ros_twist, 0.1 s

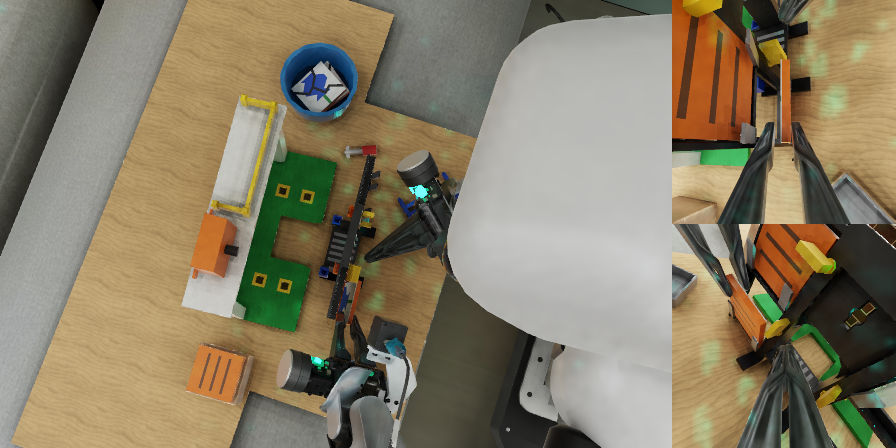R 200 -5 85, 67 70 -25, 71 -51 48, 0. L 204 79 75, 31 -70 -64, -93 -9 -36, 14. Camera 202 130 955, 6 -17 -98, -94 -34 0

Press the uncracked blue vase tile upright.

right_twist: {linear: {x: 0.000, y: 0.000, z: 0.000}, angular: {x: 0.00, y: 0.00, z: 0.00}}
right_gripper: {position: 0.000}
left_twist: {linear: {x: 0.000, y: 0.000, z: 0.000}, angular: {x: 0.00, y: 0.00, z: 0.00}}
left_gripper: {position: 0.021}
